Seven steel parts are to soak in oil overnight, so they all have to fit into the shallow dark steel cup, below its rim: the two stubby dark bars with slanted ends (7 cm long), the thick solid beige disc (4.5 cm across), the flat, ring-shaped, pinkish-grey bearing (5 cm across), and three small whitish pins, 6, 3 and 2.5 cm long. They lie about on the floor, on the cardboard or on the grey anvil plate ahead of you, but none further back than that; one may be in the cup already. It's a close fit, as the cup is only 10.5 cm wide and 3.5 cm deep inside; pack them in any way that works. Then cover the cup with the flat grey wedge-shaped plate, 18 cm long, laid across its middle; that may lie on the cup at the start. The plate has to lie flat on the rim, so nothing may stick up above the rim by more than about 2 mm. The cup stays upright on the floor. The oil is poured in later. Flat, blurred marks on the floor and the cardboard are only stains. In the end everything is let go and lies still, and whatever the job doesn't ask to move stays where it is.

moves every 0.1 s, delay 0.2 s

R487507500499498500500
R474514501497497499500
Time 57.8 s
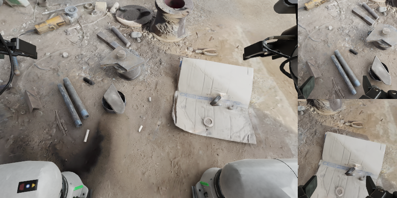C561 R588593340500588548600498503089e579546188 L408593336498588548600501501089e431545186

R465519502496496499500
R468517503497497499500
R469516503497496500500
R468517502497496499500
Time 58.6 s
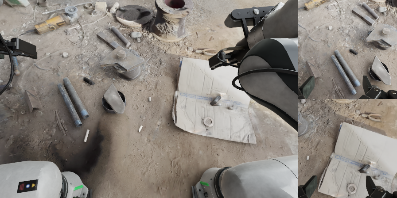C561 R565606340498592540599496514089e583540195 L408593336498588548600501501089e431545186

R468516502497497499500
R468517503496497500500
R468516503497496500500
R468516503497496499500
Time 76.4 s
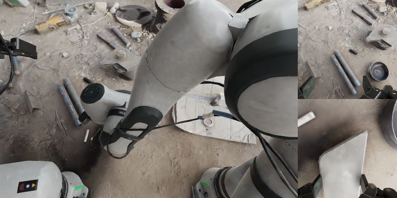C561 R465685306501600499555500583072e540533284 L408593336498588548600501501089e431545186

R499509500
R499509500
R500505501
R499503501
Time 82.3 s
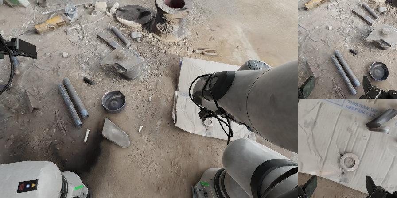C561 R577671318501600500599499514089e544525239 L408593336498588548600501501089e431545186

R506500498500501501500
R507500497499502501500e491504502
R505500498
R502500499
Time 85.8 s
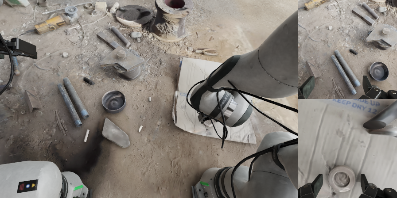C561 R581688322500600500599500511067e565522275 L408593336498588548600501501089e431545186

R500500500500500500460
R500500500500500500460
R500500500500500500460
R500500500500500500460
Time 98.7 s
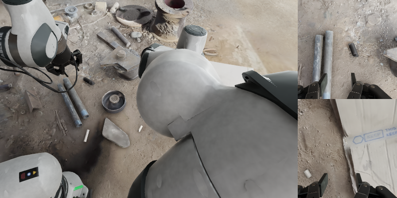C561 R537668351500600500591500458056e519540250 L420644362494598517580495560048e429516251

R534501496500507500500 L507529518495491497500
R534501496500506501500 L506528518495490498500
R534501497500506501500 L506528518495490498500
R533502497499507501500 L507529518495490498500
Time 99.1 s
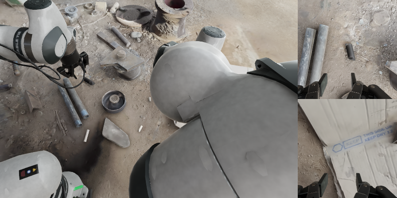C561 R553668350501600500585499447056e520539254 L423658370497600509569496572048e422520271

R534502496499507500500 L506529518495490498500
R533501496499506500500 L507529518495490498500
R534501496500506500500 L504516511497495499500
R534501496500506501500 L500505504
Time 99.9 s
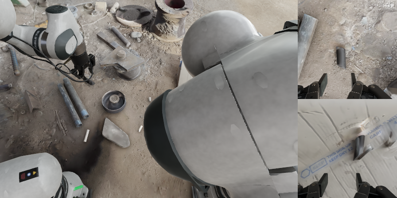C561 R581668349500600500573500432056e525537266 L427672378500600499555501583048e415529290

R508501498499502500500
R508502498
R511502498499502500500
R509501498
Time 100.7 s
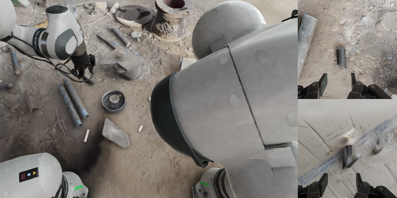C561 R590669349500600500569500428056e527537271 L427672378500600499555501583048e415529290

R503501498
R500501498
R498501499
R498501499
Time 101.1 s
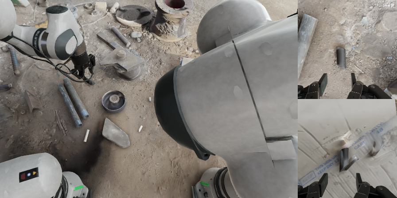C561 R592669348500600500568500427056e528537273 L427672378500600499555501583048e415529290

R499501498
R499501498
R499501498
hold
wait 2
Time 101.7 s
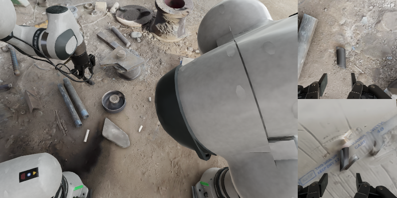C561 R592669348500600500568500427056e528536273 L427672378500600499555501583048e415529291

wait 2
L494510504501498500500
L488519508
L489518508500498499500
L495514505
L498510503
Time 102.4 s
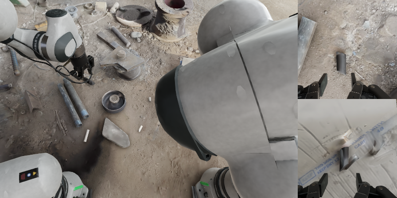C561 R592669348500600500568500427056e528536273 L424677380500600500553500585048e413531294

L498514501
L498511503
L499507502
L500504500
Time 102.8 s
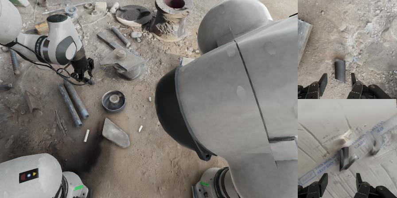C561 R592669348500600500568500427056e528536273 L423683381501600499553500585048e412534298

L500507499
L500508500
L500507501
L500507501
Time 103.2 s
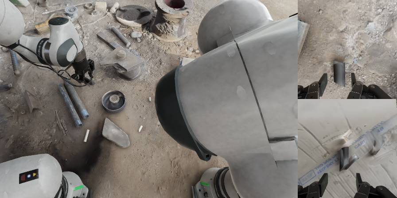C561 R592669348500600500568500427056e528536273 L423685381501600499553500585048e411536299

L500505500
L499502500
hold
hold
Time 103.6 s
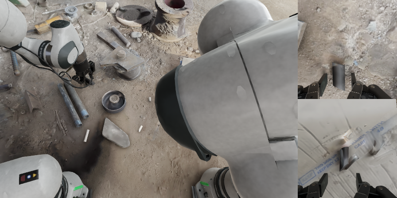C561 R592669348500600500568500427056e528536273 L423688381501600499553500585048e411537301

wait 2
L500499500500500500460
L500499499500500500460
L500499499500500500460
L500500499500500500465
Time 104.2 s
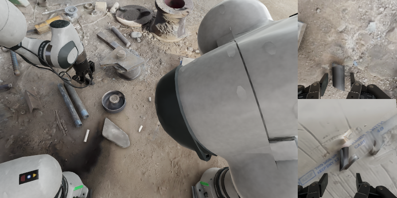C561 R592669348500600500568500427056e528536273 L422688381500600500553500585040e411537301

L500500500500500500476
L500500501500500500477
L500500501500500500477
L500500501500500500477
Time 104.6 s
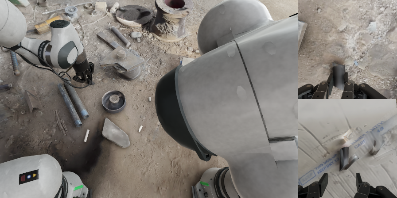C561 R592669348500600500568500427056e528536273 L422688381500600500553500585023e411537301

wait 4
L501477499
L502453498
L509450488500503500490
L516469478500506500490
L523496473500508499490
L523500475500509499490
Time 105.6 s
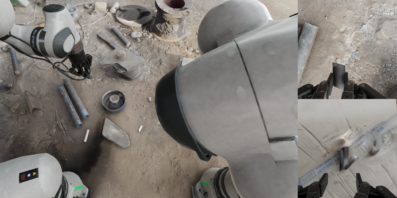C561 R592669348500600500568500427056e528536273 L424672379499600500556501583023e415529291

L522498474500509500490
L524498473501509500490
L523500473501509500490
L522499474500509499490
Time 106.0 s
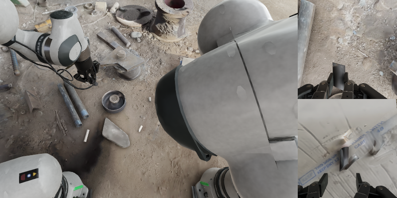C561 R592669348500600500568500427056e528536273 L434672369500600499566501575023e418525285

L522499474500509499490
L523499474500509499490
L521499475501508500490
L518499480501507500490
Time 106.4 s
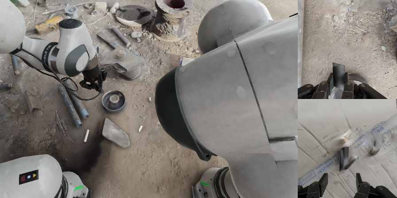C561 R592669348500600500568500427056e528536273 L442672360500600499575500566023e422523280

L513499485501505500490
L507500491
L505499493500503500490
L506499492500503500490
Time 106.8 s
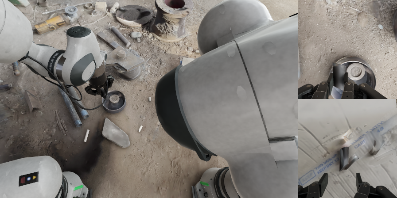C561 R592669348500600500568500427056e528536273 L451672351500600500581500558023e426521274

L507499490500503500490
L506499492
L504500494500502499490
L505500494
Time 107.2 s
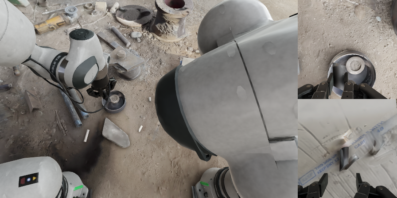C561 R592669348500600500568500427056e528536273 L453672348500600500584500555023e427520273

L505500494500502500490
L505499494
L502499496
L499499498
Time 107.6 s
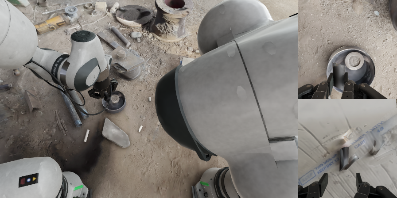C561 R592669348500600500568500427056e528536273 L455672346500600499585500552023e428520272

hold
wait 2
L500508499500501500490
L500517500
L500523501
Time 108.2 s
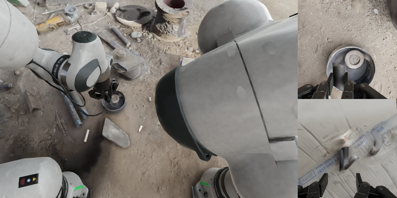C561 R592669348500600500568500427056e528536273 L455672345500600499585501552023e428520272

L500521502
L501512502
L501509501
L500509501
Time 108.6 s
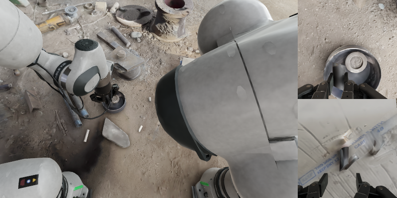C561 R592669348500600500568500427056e528536273 L455679345500600499586500551023e425523280

L500510501
L501507501
L501506501
L500506500
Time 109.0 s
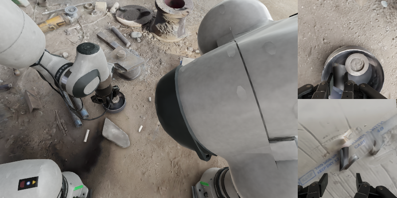C561 R592669348500600500568500427056e528536273 L455683345500600499586500551023e425525283

L500509500
L500508501
L500505502
L501502501
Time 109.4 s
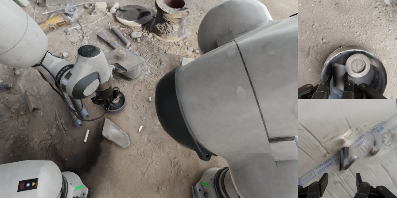C561 R592669348500600500568500427056e528536273 L455685345500600499586501551023e425526286

hold
hold
hold
hold
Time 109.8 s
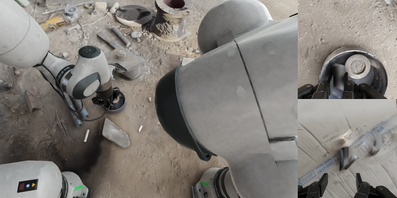C561 R592669348500600500568500427056e528536273 L455686345500600499586501551023e425526287

hold
hold
hold
hold
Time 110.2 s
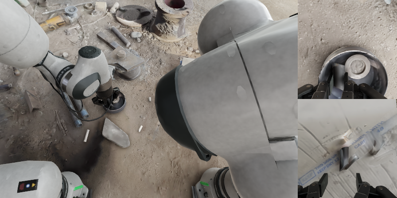C561 R592669348500600500568500427056e528536273 L455686345500600500586500551023e425526287

R505512504500501499500 L500500500501500500514
R510524508 L500499500500500500506
R511532510 L499499500500500500506
R508530509
R502524505 L499484500
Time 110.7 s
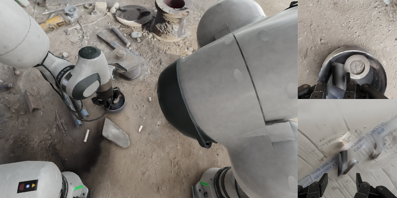C561 R594675349501600500568499426056e529538278 L455686345500600500586500551030e425526286

R501521502 L501472499
R501517501 L499466498
R501511502 L500481497
R501505501 L501488499
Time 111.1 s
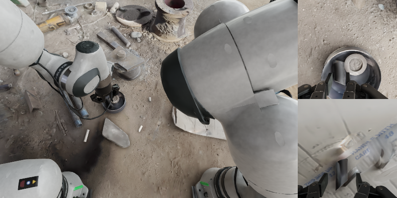C561 R595684350500600500568500427056e531541287 L455679346500600500586500551029e425523280

L500488500
L500484500
L500486499
L500491499
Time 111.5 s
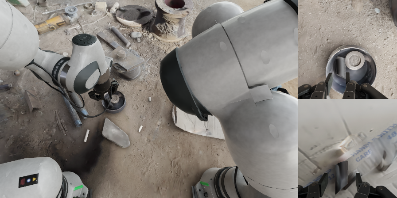C561 R595685351500600500568500427056e531542289 L455674345500600500586500551029e427520273

L500493499
L500492499
L501492499
L500492499
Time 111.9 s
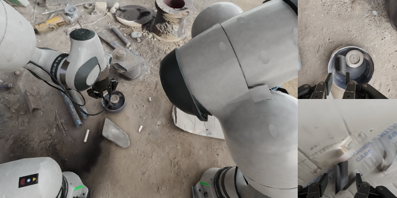C561 R595686351501600500568500426056e531542289 L455669345500600500586500551029e429519268

L501495499
L501497499
hold
hold
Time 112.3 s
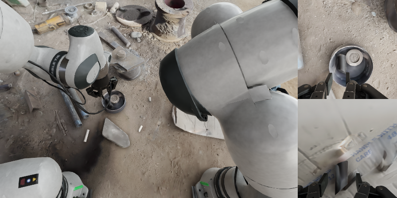C561 R595686351501600500568500426056e531543289 L455666345500600500586500551029e430518265

hold
R500500501500500500460
R500500501500500500460
R500500500500500500460
R500500500500500500460
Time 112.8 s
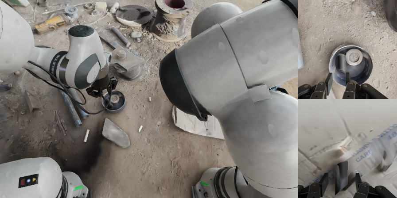C561 R595686351501600500568500427049e531543289 L455666345500600500586500551029e430518265

R500500500500500501466
R500500500500500500476
R500500500499500500476
R500499500500500500476
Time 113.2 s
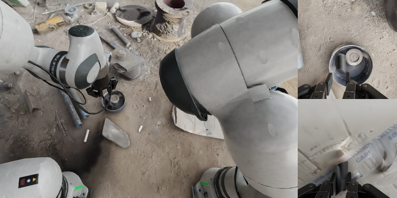C561 R595686351500600500568500426024e531543289 L455666345500600500586500551029e430518264

hold
hold
hold
hold
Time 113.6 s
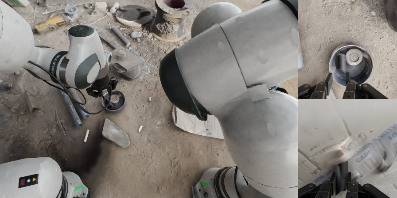C561 R595686351500600500568500426024e531542288 L455666345500600500586500551029e430518264

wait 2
R499485500 L491500500
R497470500 L482499500
R495460499 L475499500
R496475498 L485499500
R488485498499499500490 L482499500
R477489498499497500490 L473498500
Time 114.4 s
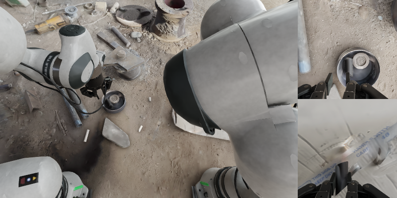C561 R594676351500600501568501427024e532538281 L449666345500600500586500551029e430518263

R467489498499497499490 L462497500
R466496497499497499490 L464498500
R469501497499497499490 L468498500
R468500500500497500490 L466498499
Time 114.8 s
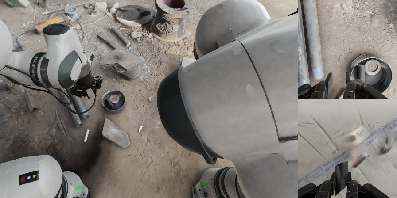C561 R584671351500600500571500429024e528536272 L437665345500600500586500551029e428517260

R466499500500496500490 L466497499
R466499499500496499490 L466497499
R467499498500497499490 L466498500
R467500499500497500490 L465498500
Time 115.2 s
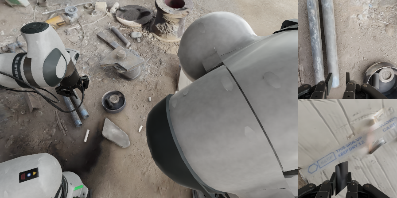C561 R570671350500600500575500434024e525536264 L424664344500600500586500551029e427517259

R467500499500497500490 L465498500
R467500500500497500490 L466498500
R466500500500497499490 L465498500
R465500500500497499490 L465498500
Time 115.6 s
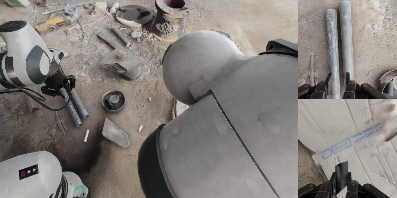C561 R556671349500600500578500438024e522537257 L410663344500600500586500552029e424517259

R466500500500497499490 L465498500
R466501499499497500490 L465499500
R467501500499496500490 L465499500
R467501500500496500490 L464499501
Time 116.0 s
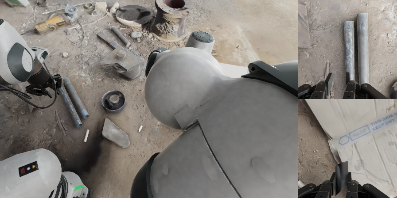C561 R541671349500600500581500442024e520539252 L396661344500600500586500552029e421517259

R467500500500497499490 L465499501
R466501499500497499490 L465499500
R466501500500497499490 L465499499
R467501500500497499490 L464498500
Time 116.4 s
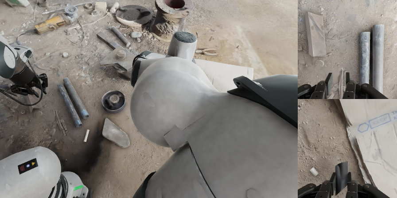C561 R527671348500600500585500447024e519540249 L382661344500600500586500552029e418517261

R466500500499497500490 L465498500
R466500500499496499490 L465499500
R467501500500496499490 L464499499
R467502500500497499490 L464499500
